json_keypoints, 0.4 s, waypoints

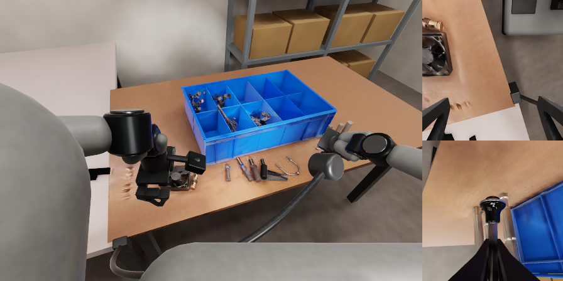R 559 -365 99, 59 -30 -75, 56 82 12, 8. L 342 179 184, -3 -1 -100, -100 -1 3, 89. Base. Camera 63 62 634, 70 -1 -72, 0 -100 1
{"right": {"points": [488.4, -329.2, 188.4, 551.5, -377.0, 97.1, 567.4, -354.0, 100.4]}, "left": {"points": [345.5, 179.6, 303.9, 287.7, 178.2, 185.4, 396.9, 179.3, 182.5]}, "base": [0.0, 0.0, 0.000]}

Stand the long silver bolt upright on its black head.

{"right": {"points": [487.1, -348.4, 154.0, 559.0, -398.0, 71.2, 568.3, -380.3, 71.0]}, "left": {"points": [345.5, 179.7, 303.9, 287.3, 178.3, 185.5, 397.2, 179.3, 182.4]}, "base": [-0.1, 0.0, 0.001]}
